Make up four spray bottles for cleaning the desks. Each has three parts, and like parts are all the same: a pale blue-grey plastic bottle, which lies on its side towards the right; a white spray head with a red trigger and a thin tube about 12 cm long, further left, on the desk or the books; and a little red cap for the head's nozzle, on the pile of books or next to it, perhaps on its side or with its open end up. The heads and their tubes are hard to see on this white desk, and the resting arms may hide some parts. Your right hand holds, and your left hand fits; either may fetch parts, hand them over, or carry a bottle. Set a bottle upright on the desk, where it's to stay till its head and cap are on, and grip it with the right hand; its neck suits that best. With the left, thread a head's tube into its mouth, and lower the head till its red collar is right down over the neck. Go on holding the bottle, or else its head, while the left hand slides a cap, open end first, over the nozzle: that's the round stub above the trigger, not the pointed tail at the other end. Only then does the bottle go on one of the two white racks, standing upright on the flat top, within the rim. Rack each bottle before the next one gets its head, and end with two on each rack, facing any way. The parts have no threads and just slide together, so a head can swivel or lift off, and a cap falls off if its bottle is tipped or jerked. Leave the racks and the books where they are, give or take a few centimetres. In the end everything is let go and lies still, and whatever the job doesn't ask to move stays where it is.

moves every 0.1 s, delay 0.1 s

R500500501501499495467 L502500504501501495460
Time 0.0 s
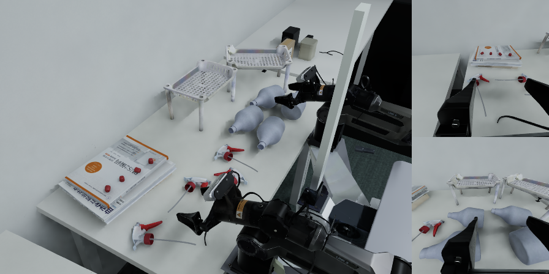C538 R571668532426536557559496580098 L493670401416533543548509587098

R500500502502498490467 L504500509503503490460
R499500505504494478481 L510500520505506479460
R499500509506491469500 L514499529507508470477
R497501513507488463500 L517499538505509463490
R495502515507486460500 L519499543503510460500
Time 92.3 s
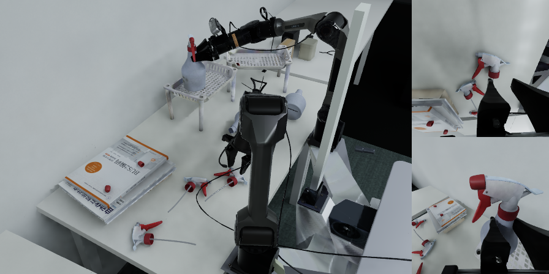C538 R490635539407537492491499600034 L526691454482597487573505432039

R504491524501504506490 L498502501
R502496517500502506490
R500498508500500506490
R499499502500500506490
R498499497500499507490
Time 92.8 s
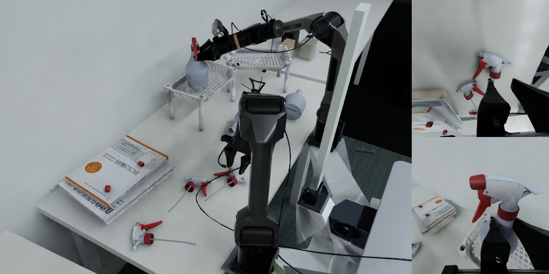C538 R492642550407537500500499600034 L526692455482597486574504432039

R498499495500498507490
R498498495501498507490
R497497495501498507490
R497495495500498507490
R497499496500499506490
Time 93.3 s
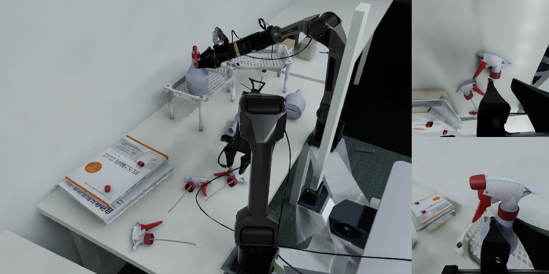C538 R492648550407536500500498600034 L526692455482597486574504432039

R498500496499499505490
R498501496499499504490
R498500496499499503490
R498500496
R498500496
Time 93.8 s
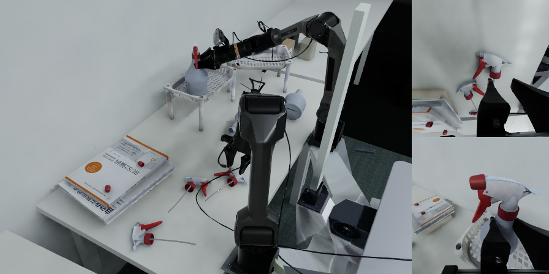C538 R492648550405533500500497600034 L526692455482597486574504432039

R498500496
R498500496
R499500496
R499500497
R499500498
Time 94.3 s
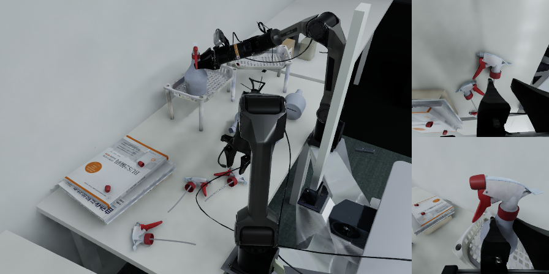C538 R492648550405532501500497600034 L526692455482597486574504432039

R499500498
R500500498
hold
hold
R500500498500499500514
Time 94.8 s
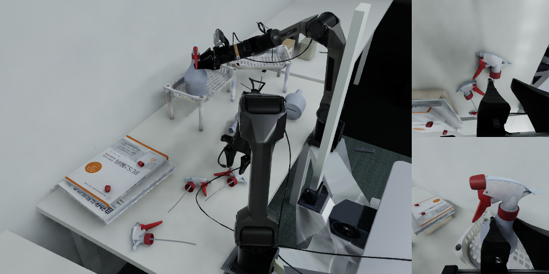C538 R492649550405531500499497600034 L526692455482597486574504432039

R500499498
hold
R500499501500500500493
R499494501501500501494
R499494501
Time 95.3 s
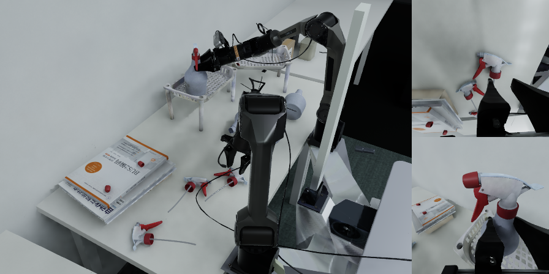C538 R492650550405532499499499600044 L526692455482597486574504432039

R499494501501500501513
R499494501501500501513
R499494501501501501507
R499492502
R499492502
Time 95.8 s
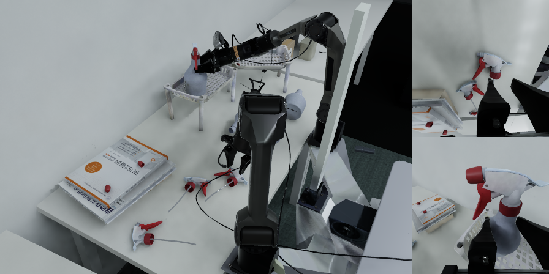C538 R492651549406533499498499600055 L526692455482597486574504432039

R500492501
R500492501
R500493501
R500495500
R500497500
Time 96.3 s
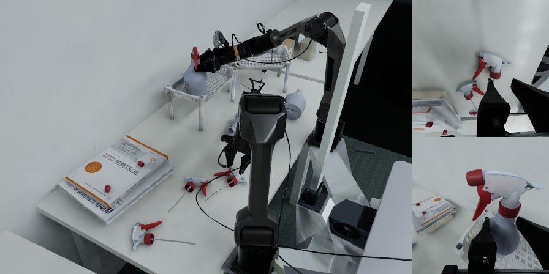C538 R492649550405532500499498600055 L526692455482597486574504432039

hold
hold
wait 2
R505500500 L499507500499500500500
R509499500 L498513499498500500500
R522497500500499501500 L496525497497500499500
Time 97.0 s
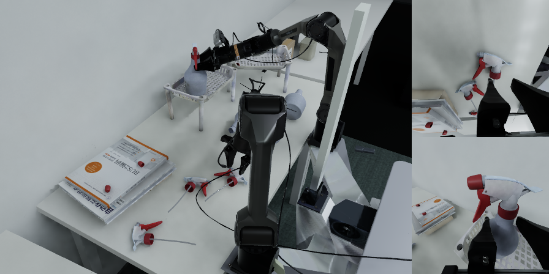C538 R492648549405532500499498600055 L526693454482597485574503433039

R533497500 L494534496496500499500
R543496502500500504500 L495532496497500499500
R549495503500501506500 L497525497498500499500
R538500522500512501477 L498514499
R525504540500522496477 L499508500
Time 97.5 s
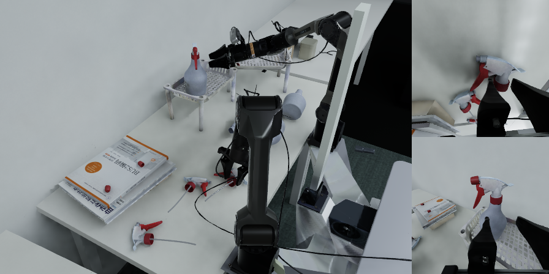C538 R507646552404528503503498600049 L524703453483596480575499433039

R516509556497532492489 L500504500
R515514564494538489500 L500503499
R516514562489540490500 L500503499500501500494
R518512557485539492500 L500503499500501500494
R520515550480538494500 L500502500500501500488
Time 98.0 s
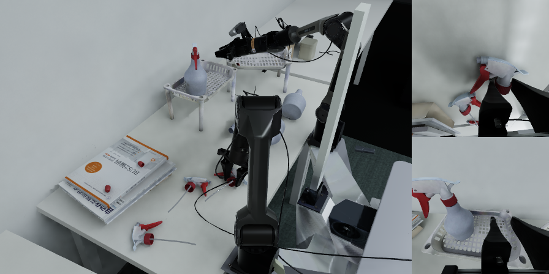C538 R514647574419539543548501588033 L524704453483596480575499433035

R521518545477537496500 L500501500500501500488
R522518538475536498500 L500501500500501500488
R523519533473535499500 L500501500500501500494
R523519527472534500500 L500500500500500500494
R523520523472533501500 L500500499499500500494
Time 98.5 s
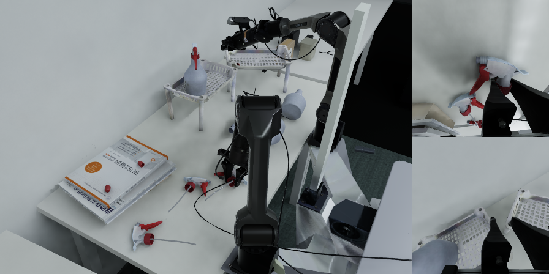C538 R522651591449559563585522548033 L524704453483596480574499433030

R522520520472532503500 L500500499499500500504
R523521519472533505500
R522521516472534506500
R521521514473534507500
R520521512474534507500
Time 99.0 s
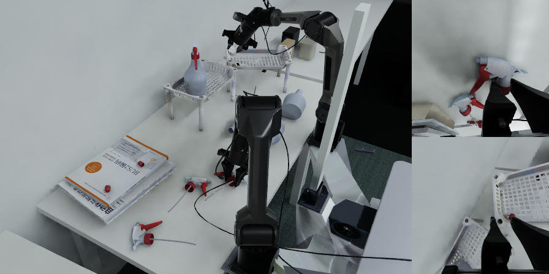C538 R529656599473579554593536494033 L524704453483596480574499433030

R519521511474535508500
R519521510476533507500
R518521508478532506500
R514517506484522503500
R510513504490514501500
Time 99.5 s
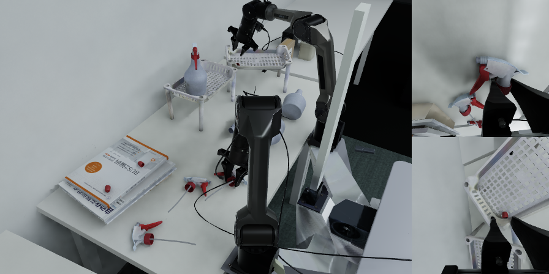C538 R536661603484592536574535442033 L524704453483596480574499433030

R506509502495506499500
R504507502498503499500
R504507502
R504507503
R504507503
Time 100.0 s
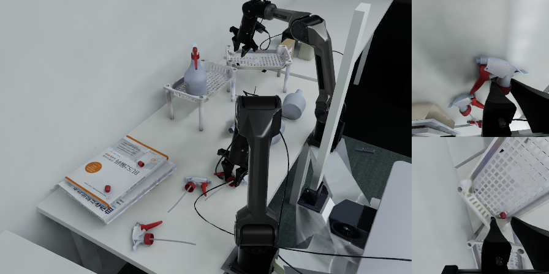C538 R537662603485594532568533435033 L524704453483596480574499433030

R503506502
R502505502
R501503501
R501502501
R501500501
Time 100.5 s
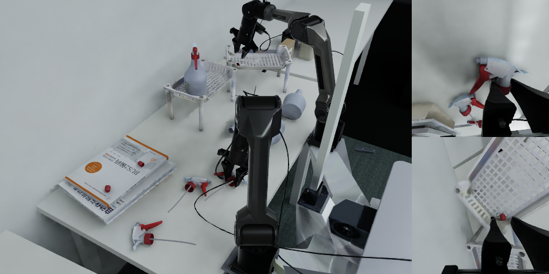C538 R537664603486594531568532434033 L524704453483596480574499433030

hold
R501506500499500498491
R500511500498500498491
R500517499497500497500
R499519498496500497500
R499519498496500497500
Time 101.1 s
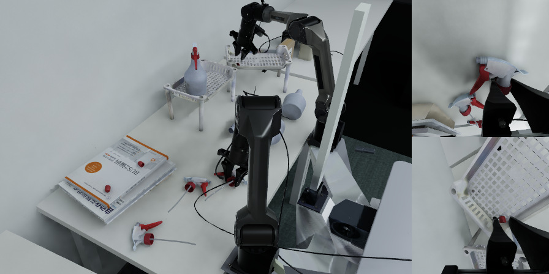C538 R537668604489595529568529433025 L524704453483596480574499433030

R499515498497500497500
R499512498498500498500
R499509498498499498500
R499508498
R498508498499499498500
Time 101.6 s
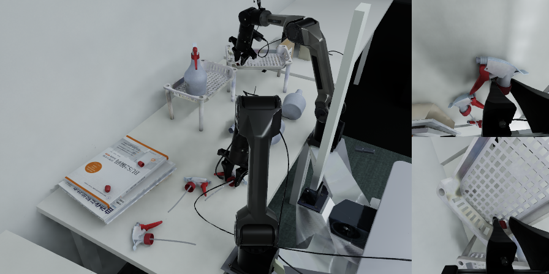C538 R538674603492596526569524432025 L524704453483596480574499433030

R498508498
R498508498
R498505498
R498503499
R498502498499499500482
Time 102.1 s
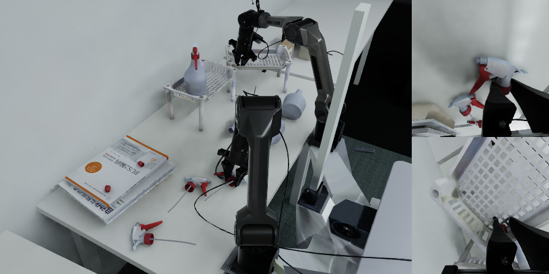C538 R538676604493597525569523432025 L524704453483596480574499433030

R498502498499499500482
R497502498499499500494
R497501497
R497501498
R498501498
R498501498
R498501498
R498501498
R499500499
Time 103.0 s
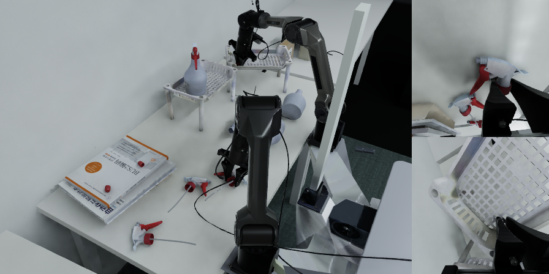C538 R538676603493597525570522432011 L524704453483596480574499433030

hold
hold
hold
hold
R500500500500501500514
R500501500500501500511
